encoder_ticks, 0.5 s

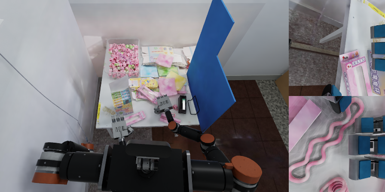R joints 145 -99 -17 38 -34 -43 -69, 556 -107 9, -7 -19 -98, -96 28 1, 7, tips -99 -69 134, -91 -100 128, -54 -95 103, -30 -112 101. L joints -92 -102 -13 68 -90 96 -95, 343 177 70, 10 7 -99, 66 74 12, 78, tips -102 53 142, -120 148 144, -91 163 142, -61 175 139. Camera -85 13 1311, 50 2 -86, 6 -100 2
3694,921,1857,2483,1662,1556,1260,7,-99,-69,134,-91,-100,128,-54,-95,103,-30,-112,101,997,886,1904,2824,1028,3135,963,78,-102,53,142,-120,148,144,-91,163,142,-61,175,139

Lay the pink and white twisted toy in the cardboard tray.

3701,930,1879,2521,1679,1542,1218,6,-99,-68,134,-91,-100,128,-54,-95,103,-30,-112,101,1000,891,1904,2829,1022,3134,958,94,-102,51,143,-127,158,144,-98,174,142,-66,184,140
